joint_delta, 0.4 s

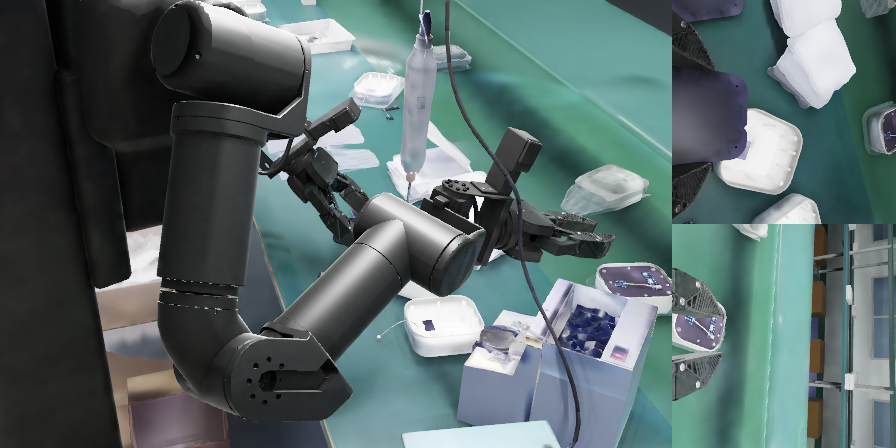R joints 22 -22 -7 -136 -34 34 -29, 477 -338 155, 93 -20 -30, -21 -98 0, 34. L joints -15 33 -44 -135 67 68 42, 324 -32 58, 48 -49 -73, -70 -72 2, 82. Camera -357 -933 754, 48 71 -51, 83 -56 0

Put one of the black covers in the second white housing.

R500500500500500500500499 L403513447524453509363487
